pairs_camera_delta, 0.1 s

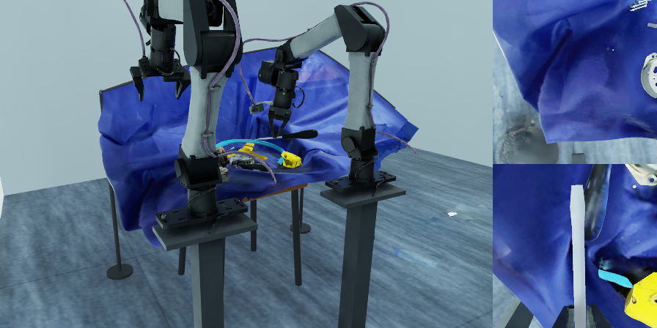R 91 -95 1282, -19 94 27, 14 -25 96, 6. L -227 -180 1073, -19 72 67, 91 -12 39, 90. Camera 421, 0 -95 -30

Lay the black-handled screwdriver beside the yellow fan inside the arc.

R: position x=+0 y=-19 z=+29 rotation rx=+2.3 ry=+15.6 rz=+3.8 grip=-6 | L: position x=+16 y=+13 z=+14 rotation rx=+1.8 ry=-1.3 rz=+0.7
